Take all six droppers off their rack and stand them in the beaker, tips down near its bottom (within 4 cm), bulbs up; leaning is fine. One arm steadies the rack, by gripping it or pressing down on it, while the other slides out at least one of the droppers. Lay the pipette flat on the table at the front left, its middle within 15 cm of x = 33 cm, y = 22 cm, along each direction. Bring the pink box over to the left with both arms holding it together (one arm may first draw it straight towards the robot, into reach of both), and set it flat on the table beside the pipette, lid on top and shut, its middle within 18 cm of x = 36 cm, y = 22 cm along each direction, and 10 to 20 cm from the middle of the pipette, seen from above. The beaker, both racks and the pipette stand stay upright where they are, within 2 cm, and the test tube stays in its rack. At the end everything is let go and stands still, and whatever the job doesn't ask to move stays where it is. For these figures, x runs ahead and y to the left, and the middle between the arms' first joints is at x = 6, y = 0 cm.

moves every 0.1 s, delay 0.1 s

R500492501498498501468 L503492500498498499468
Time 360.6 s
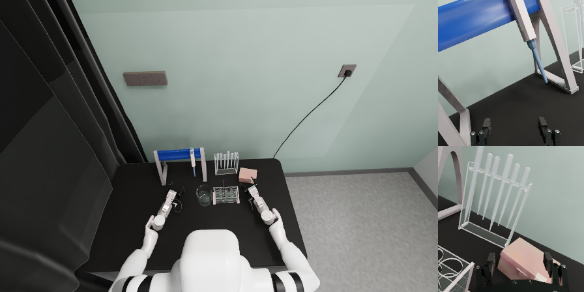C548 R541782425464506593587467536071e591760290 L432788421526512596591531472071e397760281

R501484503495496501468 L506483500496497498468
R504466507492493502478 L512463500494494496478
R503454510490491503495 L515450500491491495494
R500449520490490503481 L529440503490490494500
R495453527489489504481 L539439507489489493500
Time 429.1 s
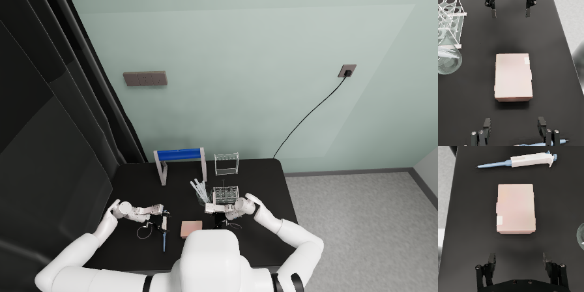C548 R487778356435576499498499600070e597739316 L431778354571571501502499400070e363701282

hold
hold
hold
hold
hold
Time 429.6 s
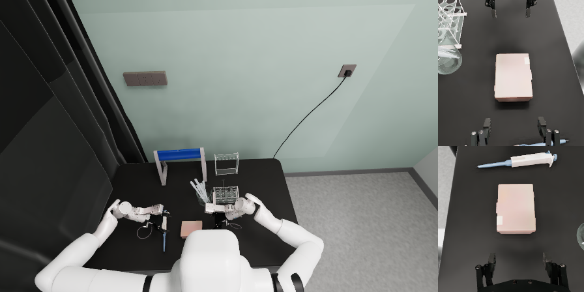C548 R487778356435576499498499600070e597739316 L431778354571571501502499400070e363701282

done
